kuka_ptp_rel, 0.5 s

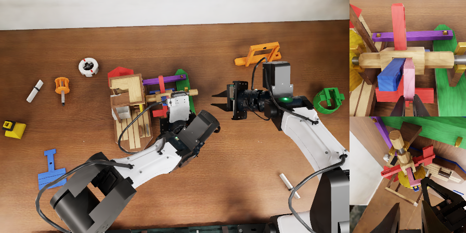R joints 4 92 58 -20 -47 100, 364 -101 170, 33 76 -56, -89 4 -46, 18. L joints -49 105 57 -7 -49 -39, 363 25 110, 81 20 -55, 17 -98 -10, 8. Camera 19 32 914, 37 -2 -93, -4 -100 0

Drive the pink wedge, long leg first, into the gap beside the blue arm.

R: GRIP(19.1)
L: PTP_REL {A1 1.84, A2 0.13, A3 1.08, A4 -1.16, A5 3.53, A6 0.10}
L: GRIP(0.0)
